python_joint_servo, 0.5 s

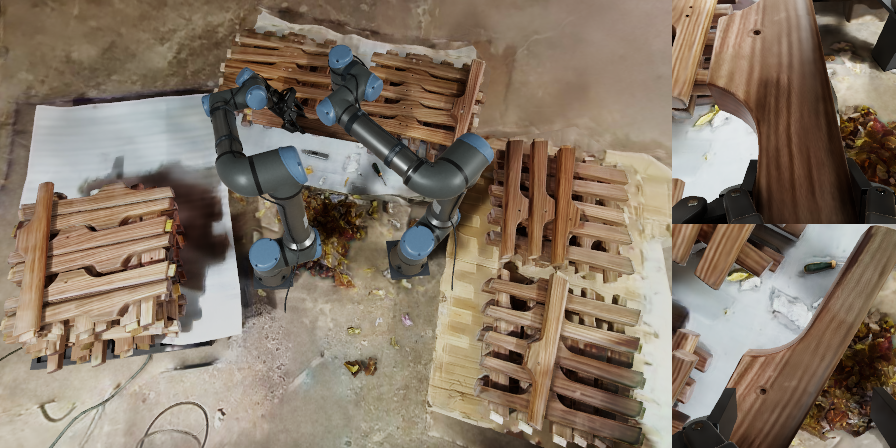R joints -49 -95 -84 -93 86 118, 491 -56 385, 2 -8 -100, -98 -21 0, 88. L joints -77 -105 -92 -101 53 130, 526 102 287, -23 -66 -71, -95 32 1, 57. Camera -421 54 1612, 36 -3 -93, -8 -100 0
right.servo_j([-0.863, -1.653, -1.474, -1.620, 1.501, 2.052])
right.gripper.move(0.088)
left.servo_j([-1.346, -1.827, -1.603, -1.764, 0.933, 2.267])
left.gripper.move(0.057)

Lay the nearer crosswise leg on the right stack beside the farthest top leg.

right.servo_j([-0.849, -1.745, -1.425, -1.542, 1.570, 2.320])
left.servo_j([-1.421, -1.773, -1.694, -1.608, 0.868, 2.082])
left.gripper.move(0.017)
